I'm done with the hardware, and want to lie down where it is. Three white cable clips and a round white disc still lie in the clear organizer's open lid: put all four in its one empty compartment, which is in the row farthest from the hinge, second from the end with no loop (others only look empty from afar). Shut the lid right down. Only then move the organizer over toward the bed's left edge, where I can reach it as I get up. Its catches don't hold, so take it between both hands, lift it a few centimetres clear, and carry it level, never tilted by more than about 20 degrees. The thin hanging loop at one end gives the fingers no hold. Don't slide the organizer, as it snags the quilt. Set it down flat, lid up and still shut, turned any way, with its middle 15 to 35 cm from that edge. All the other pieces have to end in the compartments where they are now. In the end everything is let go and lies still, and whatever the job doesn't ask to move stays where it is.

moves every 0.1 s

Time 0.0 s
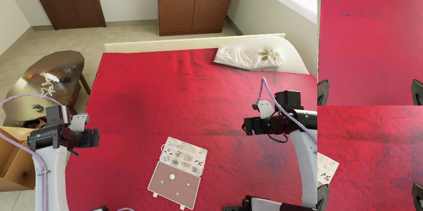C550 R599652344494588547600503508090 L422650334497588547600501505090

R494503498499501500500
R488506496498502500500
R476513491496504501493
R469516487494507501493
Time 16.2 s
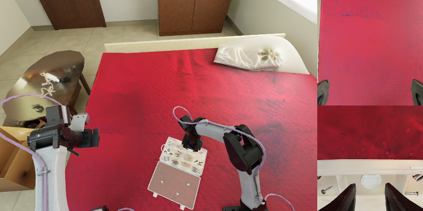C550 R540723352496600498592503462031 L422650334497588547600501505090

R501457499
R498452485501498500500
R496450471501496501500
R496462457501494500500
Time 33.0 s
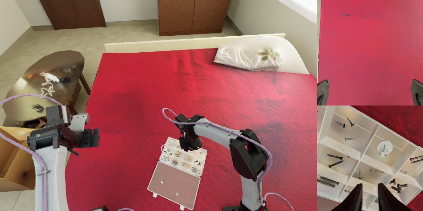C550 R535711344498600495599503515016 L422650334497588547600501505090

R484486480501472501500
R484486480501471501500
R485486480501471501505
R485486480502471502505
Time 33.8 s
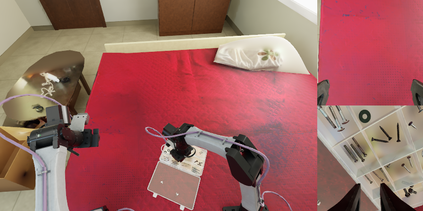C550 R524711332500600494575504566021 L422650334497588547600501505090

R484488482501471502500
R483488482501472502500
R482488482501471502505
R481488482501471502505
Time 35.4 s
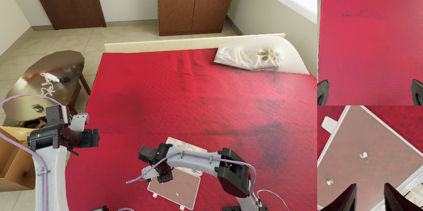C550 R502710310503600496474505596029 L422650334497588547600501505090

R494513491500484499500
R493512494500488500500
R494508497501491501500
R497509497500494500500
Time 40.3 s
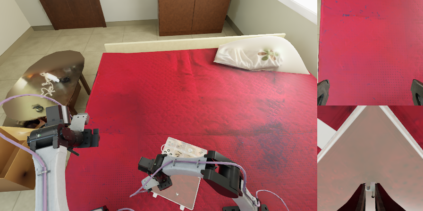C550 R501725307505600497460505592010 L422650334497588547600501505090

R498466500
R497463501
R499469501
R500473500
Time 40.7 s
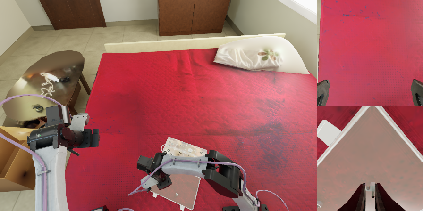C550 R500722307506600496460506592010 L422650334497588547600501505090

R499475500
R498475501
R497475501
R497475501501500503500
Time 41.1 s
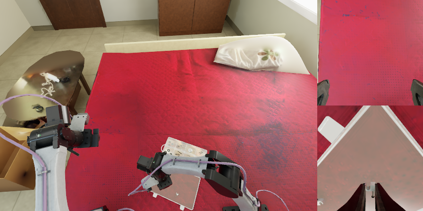C550 R501721307507600496460507592010 L422650334497588547600501505090

R496477501501500503500
R497482501
R499492501
hold
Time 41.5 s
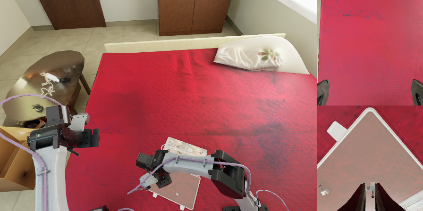C550 R499715308504600497460505592010 L422650334497588547600501505090

R502503499
R501503500
R500503500
R500503500
R500503500
R500503500
R500503500
R500503500
R500503500
R504503505500503500500
R508502509500505500500
R518502519500510500500
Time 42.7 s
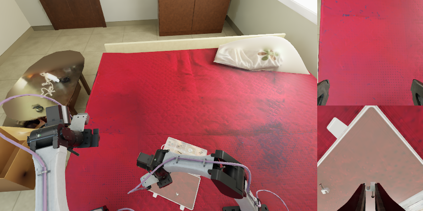C550 R501716308505600496461506592009 L422650334497588547600501505090

R526500529500515500500
R522496528501515501500
R521491530502516503500
R521489530502517504500
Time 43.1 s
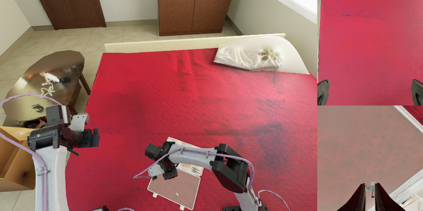C550 R509717317507600494476508597009 L422650334497588547600501505090

R522490529502517503500
R525491533502518503500
R526492533502518503500
R524493529502517502500
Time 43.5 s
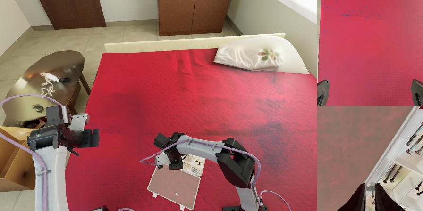C550 R518717327505600493493507599009 L422650334497588547600501505090

R525492531502518502500
R525492532502518502500
R525492530502517502500
R526491531503518502500
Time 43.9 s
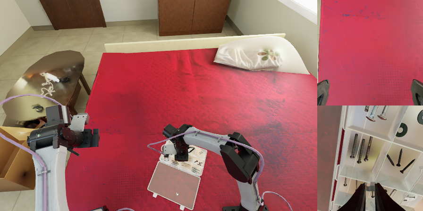C550 R527717336504600492511507599009 L422650334497588547600501505090

R526491532503518502500
R524491530503517502500
R524495531503517502500
R520499529503515502500
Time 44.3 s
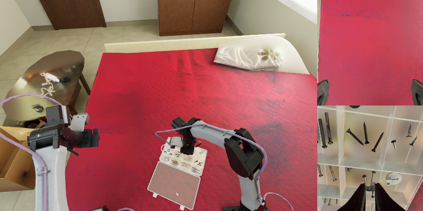C550 R535716345503600492527507596009 L422650334497588547600501505090

R517503527503514502500
R509503521502510501500
R503510514502507501500
R499515509501504501500
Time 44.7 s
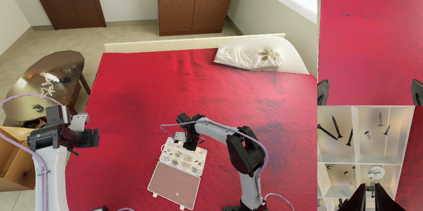C550 R539717350501600494536505593009 L422650334497588547600501505090

R500519506501503500500
R501520504
R503519502
R503515502
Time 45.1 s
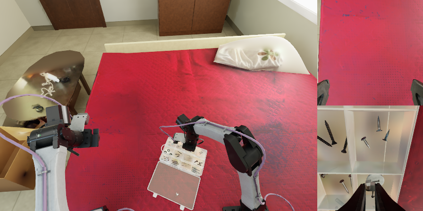C550 R538720351501600494536505593009 L422650334497588547600501505090

R501514504
R500514506
R500515506
R500513506
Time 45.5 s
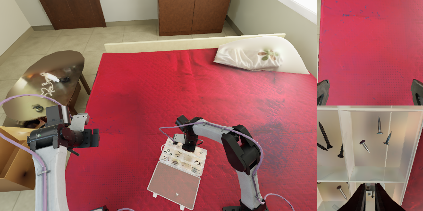C550 R538723351501600494536506593009 L422650334497588547600501505090

R500508507
R500505507
R500504506
R500504506
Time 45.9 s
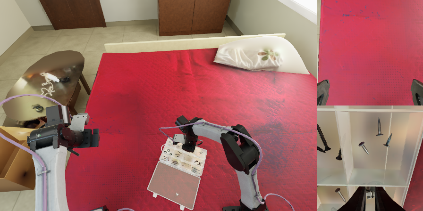C550 R538724351501600494536506593009 L422650334497588547600501505090

R500504506
R500503505
R500501504
R500500503
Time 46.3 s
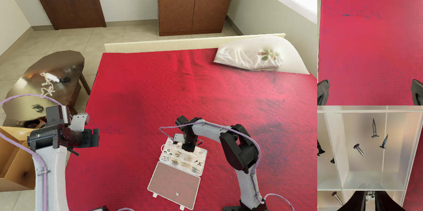C550 R538725352501600494538506592009 L422650334497588547600501505090

R500500502
hold
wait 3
R500500501501500500508
R500500501500500500508
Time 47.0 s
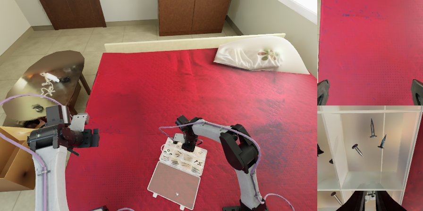C550 R538725352501600494538505592013 L422650334497588547600501505090

R500500501500500500506
hold
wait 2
R500492499
R500484499
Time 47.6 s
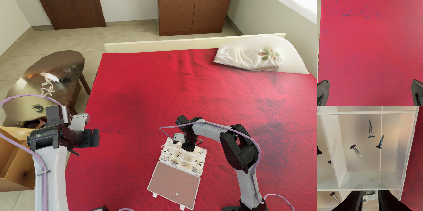C550 R538724353501600495538505592016 L422650334497588547600501505090

R500468499
R502455496
R499452481499493500500
R497453466498487499500
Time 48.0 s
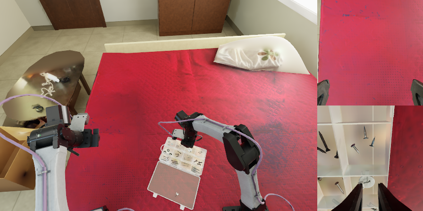C550 R536716354500600496537504593016 L422650334497588547600501505090

R494465452498481499500
R491479444497476498500
R496491451496480497500
R496495455497480498506
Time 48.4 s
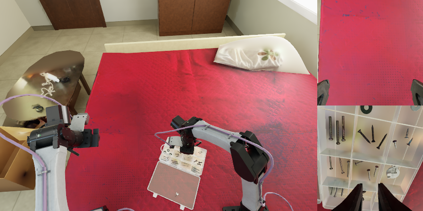C550 R532710341501600495518504598017 L422650334497588547600501505090

R494494456499478499506
R496492463500482500500
R491490462501480501500
R489490461501478502500
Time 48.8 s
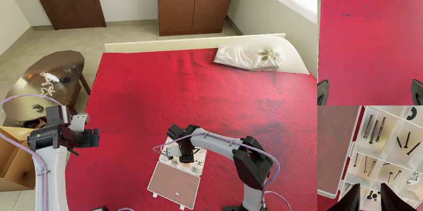C550 R530710330504600494500506600022 L422650334497588547600501505090

R494492466500482501500
R492493463500480501500
R491493461500479501500
R495494465500482501500
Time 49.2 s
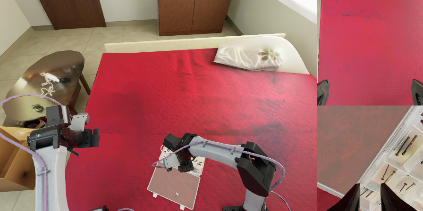C550 R526710320505600495480506598022 L422650334497588547600501505090

R493493462500480501506
R493493460500479501506
R495494466500482501500
R494494463500480501500
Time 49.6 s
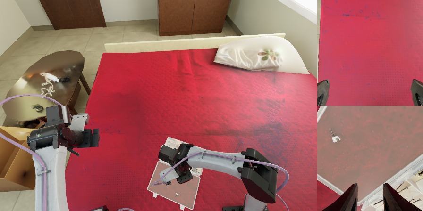C550 R522710309505600496462506592027 L422650334497588547600501505090

R494494463500480501500
R496494467500483501500
R498500470500485501500
R500506477500488501500
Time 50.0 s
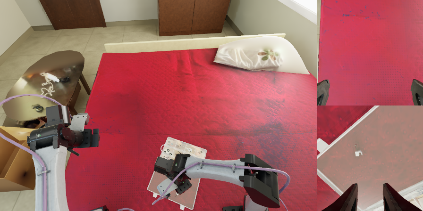C550 R519710300506600497447506585027 L422650334497588547600501505090

R502509480500489501500
R501508483500490501500
R500507485500491501500
R501507489500494501500
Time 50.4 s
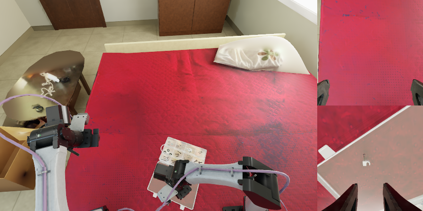C550 R518713296505600497441505580027 L422650334497588547600501505090

R504508493500496500500
R506510494499497499500
R506510495499497499500
R506512494499497498500
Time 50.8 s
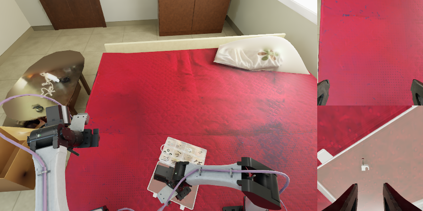C550 R518715296503600498440503580027 L422650334497588547600501505090

R507511494499498498500
R508508494499498498500
R508505494499498498500
R507503494499498498500
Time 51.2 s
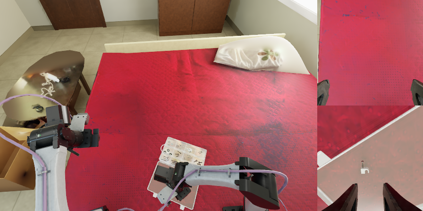C550 R518717296503600498440503580027 L422650334497588547600501505090

R508503494499498497500
R508503494499498497500
R507503495499498498500
R506502496
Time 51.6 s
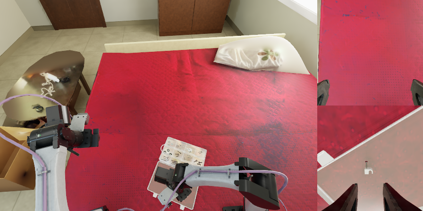C550 R519718295504600498439505579027 L422650334497588547600501505090

R504500498
R501498499
R500498499
R500498499
R500498499
R500498500
R500498500
R500498500
R500498500
R500498500
R500498500
R499502500500503500500
R499507500500506500500
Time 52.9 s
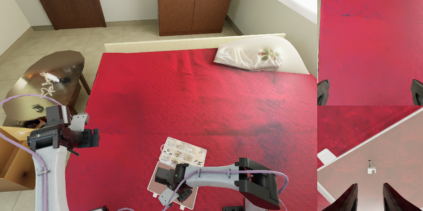C550 R520718295505600497439505579027 L422650334497588547600501505090

R498516500500508500500
R498524501500509500500
R496525501500507500500
R496524501500505500500
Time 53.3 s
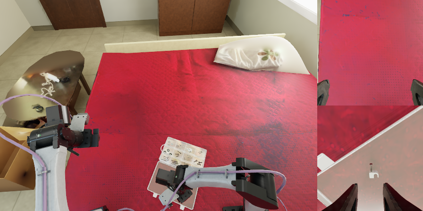C550 R520722294505600497443505582027 L422650334497588547600501505090

R497519501500503500500
R499516500499502499500
R499514500
R499513500
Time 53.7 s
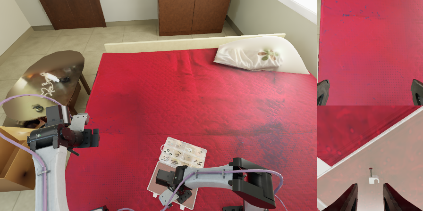C550 R520724294506600497444506582027 L422650334497588547600501505090

R498511500
R498510500
R498510500
R499509500
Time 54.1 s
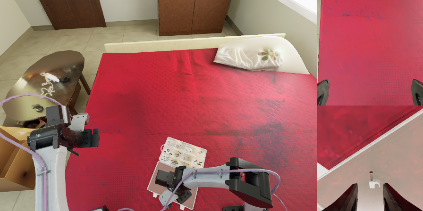C550 R520725294507600496444507583027 L422650334497588547600501505090

R498505500
R498502500
R498502500
R498502500
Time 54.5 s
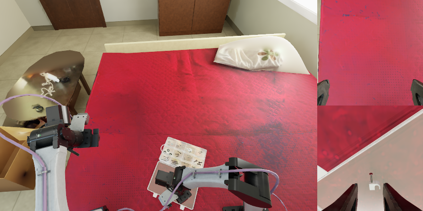C550 R520726294507600496445507583027 L422650334497588547600501505090

R499502500500500501480
R499502500500500501480
R501502499500500500489
R503502498
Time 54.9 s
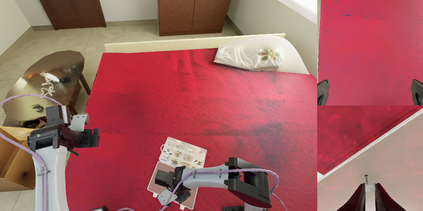C550 R519726295505600497445505583010 L422650334497588547600501505090

R503501499
R503501499
R502495500500500499504
R500489500500500500500
R500479500
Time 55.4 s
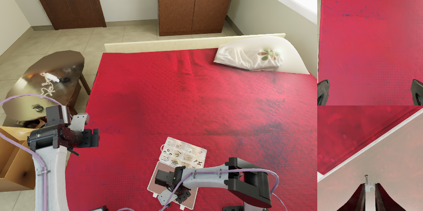C550 R519726295505600497445505583010 L422650334497588547600501505090

R500468500
R500464500
R497463502
R497468502502500503500
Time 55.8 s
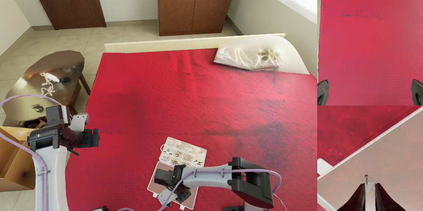C550 R519722294507600495445508583010 L422650334497588547600501505090

R499475502
R499479502
R498480503502500502500
R497481503502500503500
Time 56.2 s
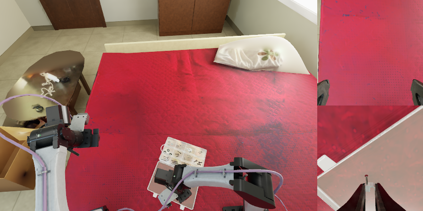C550 R520720294508600495445508583010 L422650334497588547600501505090

R496481503502500503500
R495483503502500503500
R496488503
R500496502
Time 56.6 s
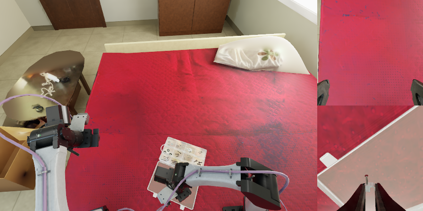C550 R519716294504600496445505583010 L422650334497588547600501505090

R502501501
R502501501
R501501501
R501501502
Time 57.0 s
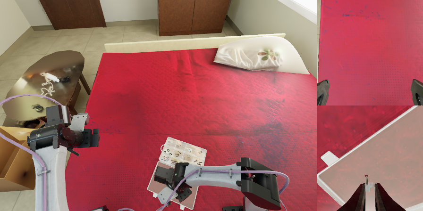C550 R519716294505600496445506583010 L422650334497588547600501505090

R500501501
hold
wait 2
R502501505500503500500
R504501510500505500500
